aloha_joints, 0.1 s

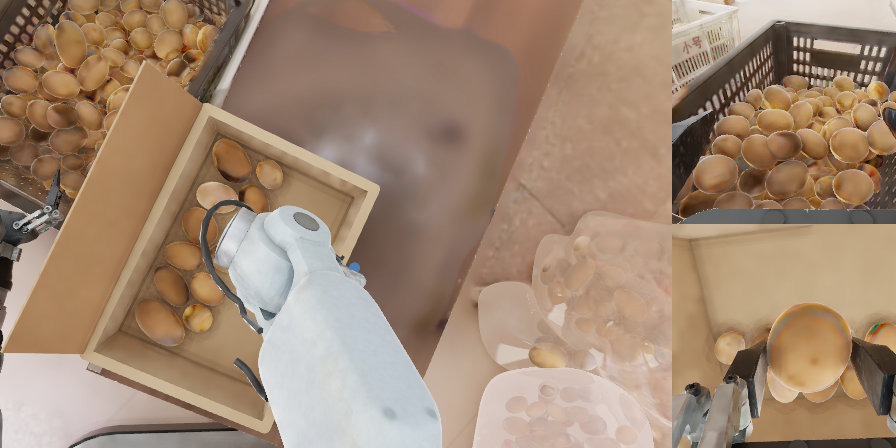R joints -96 -81 44 109 -70 32 27, 414 -173 179, 1 0 -100, -89 46 -1, 52. L joints 77 -78 -31 -114 -11 24 6, 543 207 103, 95 -16 -27, -16 -99 0, 101. Camera 437 -155 1000, 2 -12 -99, 0 -99 12
[1.349, -1.353, -0.545, -1.998, -0.184, 0.423, 0.098, 1.00, -1.672, -1.409, 0.762, 1.898, -1.219, 0.550, 0.479, 0.51]

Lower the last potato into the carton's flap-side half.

[1.349, -1.353, -0.545, -1.998, -0.184, 0.423, 0.098, 1.00, -1.758, -1.413, 0.809, 1.848, -1.302, 0.520, 0.491, 0.38]
